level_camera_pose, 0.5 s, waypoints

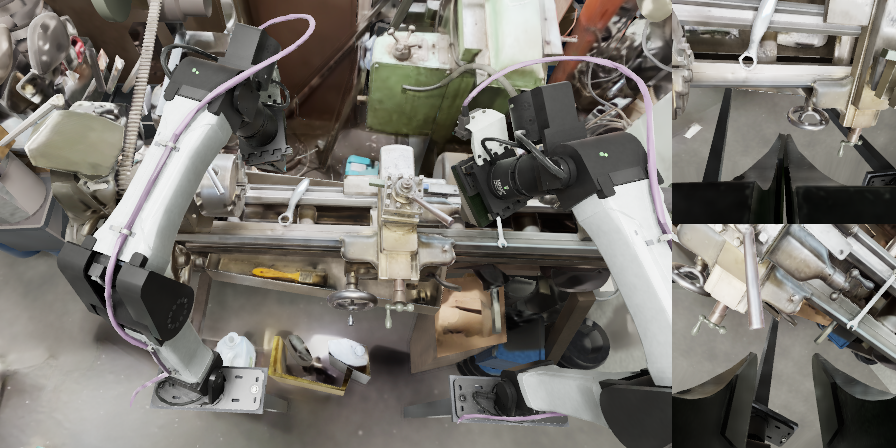R 231 575 318, -26 87 42, 85 1 53, 45. L -98 574 402, 17 91 38, 98 -20 4, 0. Camera 817, 0 90 44, 100 0 0
R558644329474587542585501553045 L476643351517591538598480504000

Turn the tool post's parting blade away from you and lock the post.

R551644330466584542577499564044 L493648360522589539595472511000
